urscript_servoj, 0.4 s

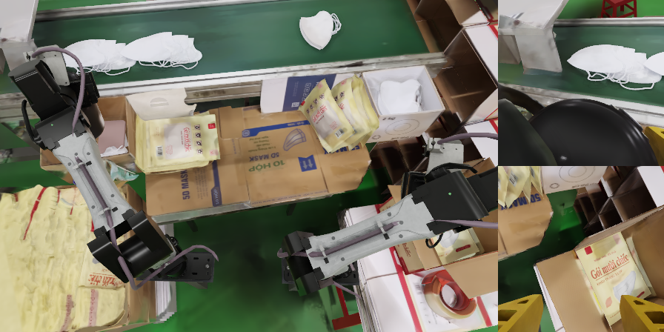R joints -70 63 90 -88 -23 -57, 131 -367 333, 53 -29 -79, -18 -96 23, 52. L joints 36 79 83 -31 8 13, 356 431 351, 79 41 -46, 39 -91 -15, 83. Camera -117 -5 967, 41 1 -91, 2 -100 0
servoj([-1.2159, 1.0978, 1.5752, -1.5288, -0.4040, -0.9927]) # right
rq_move(115) # right
servoj([0.6335, 1.3850, 1.4423, -0.5440, 0.1403, 0.2333]) # left
rq_move(30) # left

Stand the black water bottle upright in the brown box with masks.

rq_move(114) # right
servoj([0.6593, 1.4410, 1.5289, -0.5038, 0.1053, 0.2222]) # left
rq_move(142) # left
